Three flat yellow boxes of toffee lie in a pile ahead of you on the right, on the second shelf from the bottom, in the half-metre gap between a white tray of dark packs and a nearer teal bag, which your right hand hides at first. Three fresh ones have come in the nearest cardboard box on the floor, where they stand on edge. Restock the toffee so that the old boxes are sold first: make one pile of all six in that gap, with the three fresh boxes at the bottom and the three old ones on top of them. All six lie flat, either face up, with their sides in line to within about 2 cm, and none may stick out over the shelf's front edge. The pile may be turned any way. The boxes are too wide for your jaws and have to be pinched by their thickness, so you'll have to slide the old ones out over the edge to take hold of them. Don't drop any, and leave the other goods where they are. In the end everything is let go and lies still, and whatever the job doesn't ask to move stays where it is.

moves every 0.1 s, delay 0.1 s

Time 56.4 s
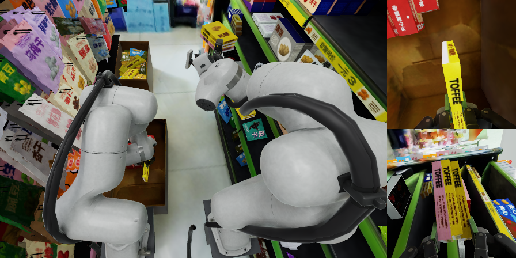C557 R535620437522501598500400501048e556564279 L443782360500599483600501503017e450612342

L524456523500498496490
L526457523500497496490
L532460522500498494490
L534462522499498493490
L531469520499498491490
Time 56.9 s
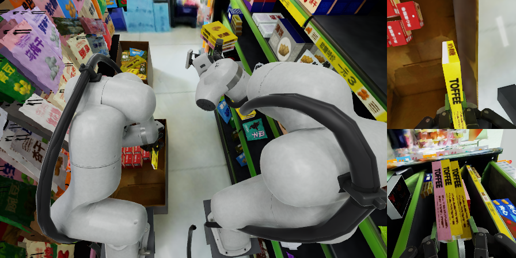C557 R535620437522501598500400501048e556564279 L460758374509598484599492506017e451594331

L527474518499498491490
L526480516500498491490
L528481515500499492490
L528483515499499491490
L527484515499498490490
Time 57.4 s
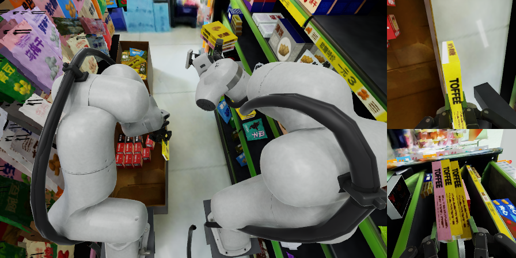C557 R535620437522501598500400501048e556564279 L474747382524596484597477510017e448589327

L527484516499498489490
L528486515500499489490
L529486516500499489490
L529487517500498489490
L529487517500498489490
